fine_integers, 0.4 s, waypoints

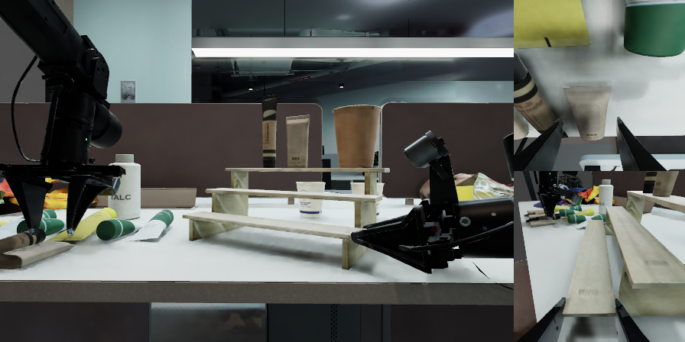R 317 -134 39, 54 83 -17, 84 -55 -1, 49. L 362 282 39, -25 1 -97, -1 -100 0, 49. Camera -38 -5 116, 100 2 0, 2 -100 0
31710,-13432,3903,-17775,-9543,-14946,4882,36230,28220,3944,-31136,158,3883,4878

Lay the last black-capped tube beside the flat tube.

31717,-13436,3902,-17781,-9526,-14938,4167,39623,20012,12482,-31311,3600,-2818,4887
